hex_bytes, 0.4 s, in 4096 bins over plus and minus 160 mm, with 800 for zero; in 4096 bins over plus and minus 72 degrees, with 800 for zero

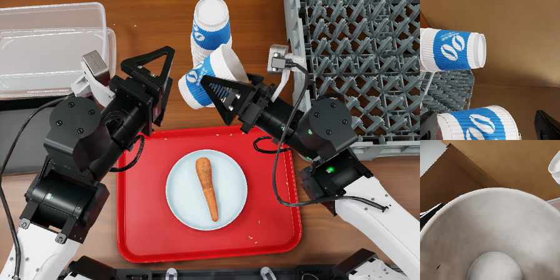R 10 560 280, -83 -7 55, 30 78 55, 70. L -66 533 283, 52 16 84, 13 -99 11, 73. Camera 910, 0 95 31, 100 0 0

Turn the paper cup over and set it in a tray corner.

22E7DF8789875C357F42E82F7B49D490A743BCE325
